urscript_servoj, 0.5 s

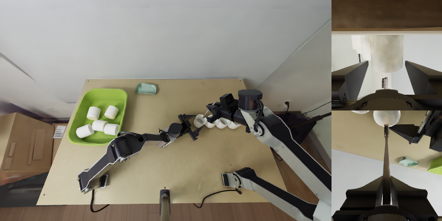R joints 19 66 56 -31 -12 -10, 314 -209 215, 64 41 -65, -54 84 0, 10. L joints -60 142 76 60 0 0, 300 -196 59, 48 -87 -10, 88 48 0, 71. Camera 40 3 702, 46 -1 -89, -1 -100 1
servoj([0.3320, 1.1589, 0.9692, -0.5352, -0.2026, -0.1689]) # right
rq_move(226) # right
servoj([-1.0530, 2.4736, 1.3292, 1.0434, -0.0001, 0.0058]) # left
rq_move(48) # left

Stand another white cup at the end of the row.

rq_move(255) # right
servoj([-0.9200, 1.9318, 0.9124, 0.6381, -0.0049, 0.0452]) # left
rq_move(46) # left
